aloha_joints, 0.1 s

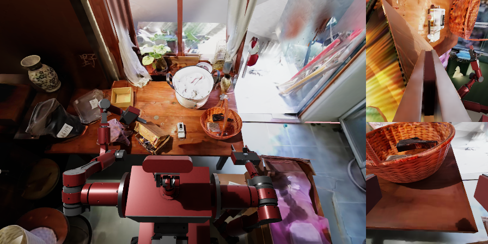R joints 83 -105 -42 -127 47 74 -47, 375 -423 130, 88 11 -46, 6 -99 -14, 91. L joints -124 -95 88 -86 -55 112 -26, 538 218 163, -6 -82 -58, 2 -58 82, 0. Camera -160 -45 1350, 51 0 -86, 1 -100 1
[-2.172, -1.659, 1.528, -1.504, -0.956, 1.953, -0.455, 0.00, 1.440, -1.837, -0.730, -2.218, 0.825, 1.296, -0.819, 0.99]

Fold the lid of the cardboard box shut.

[-2.121, -1.650, 1.569, -1.601, -0.910, 1.980, -0.454, 0.00, 1.442, -1.838, -0.730, -2.220, 0.832, 1.294, -0.819, 1.00]
